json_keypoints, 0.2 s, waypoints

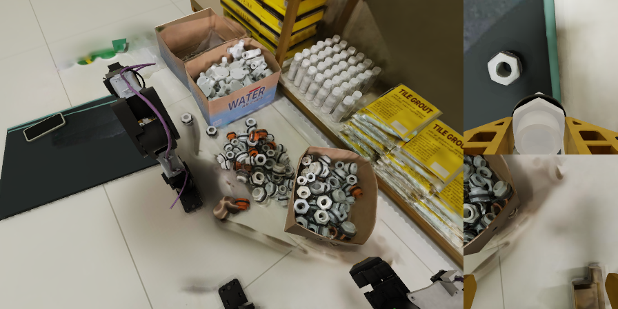R 271 -273 316, 47 0 -88, 1 -100 1, 93. L -27 515 120, 1 20 -98, 97 -22 -4, 30. Camera 33 -87 784, 22 41 -89, 89 -46 1
{"right": {"points": [213.9, -272.8, 422.2, 269.9, -216.8, 315.8, 271.2, -329.8, 317.0]}, "left": {"points": [-27.5, 490.5, 237.7, -2.4, 509.4, 119.2, -50.9, 520.4, 121.2]}}

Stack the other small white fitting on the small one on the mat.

{"right": {"points": [213.9, -272.8, 422.2, 269.8, -216.8, 315.8, 271.0, -329.8, 316.9]}, "left": {"points": [-50.7, 513.0, 241.9, -24.6, 530.5, 124.0, -67.7, 540.6, 124.3]}}
